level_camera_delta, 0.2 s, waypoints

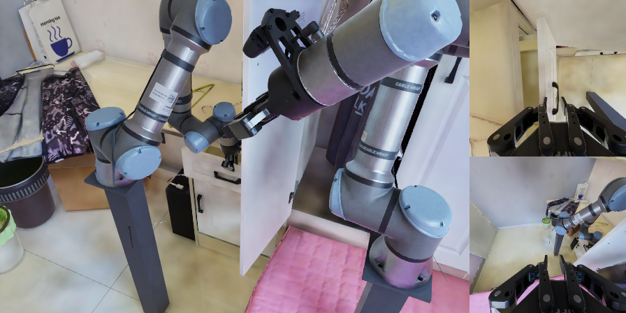R 3 346 483, -59 71 39, 55 0 84, 30. L -4 983 1102, 10 97 22, -39 24 -89, 35. Camera 974, 0 65 76, 100 0 0

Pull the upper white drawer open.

R500500500500500500499 L503492511496500502499
